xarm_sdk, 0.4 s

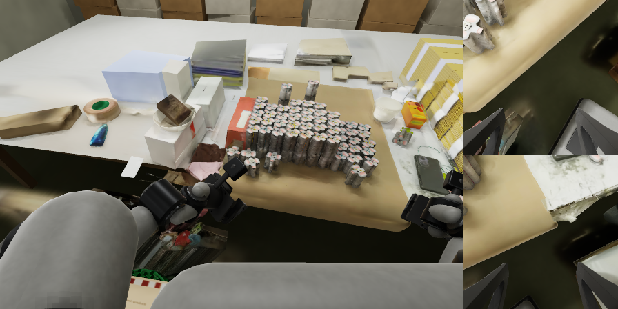R 357 -424 116, 52 -37 -77, -58 -81 0, 63. L 402 52 122, 39 -59 -70, -83 -56 1, 67. Base. Camera 63 60 645, 69 1 -72, 0 -100 -1
right.set_servo_cartesian([357.3, -424.2, 115.7, -179.9, -40.0, -35.6])
right.set_gripper_position(592)
left.set_servo_cartesian([401.9, 52.2, 121.8, 179.3, -45.3, -55.5])
left.set_gripper_position(630)
base.move(0.0, 0.0, 0.0)

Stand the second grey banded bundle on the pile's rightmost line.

right.set_gripper_position(602)
left.set_servo_cartesian([401.7, 52.0, 121.7, 179.1, -45.3, -55.4])
left.set_gripper_position(639)
base.move(18.9, 5.7, 0.7)
